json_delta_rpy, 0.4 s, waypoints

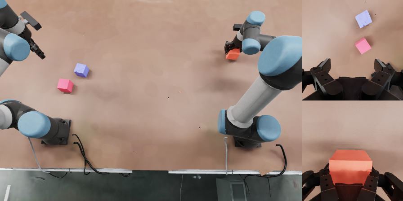R 495 -493 52, 0 0 -100, -8 -100 1, 54. L 328 533 306, -3 4 -100, -65 -76 -1, 85. Camera -158 -18 1060, 32 2 -95, 2 -100 -1

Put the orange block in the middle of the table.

{"right": {"position": {"x": 0.5, "y": 8.7, "z": 16.1}, "rotation": {"roll": 0.0, "pitch": -0.3, "yaw": -0.1}, "grip": 0.17}, "left": {"position": {"x": -0.1, "y": 0.0, "z": -0.1}}}
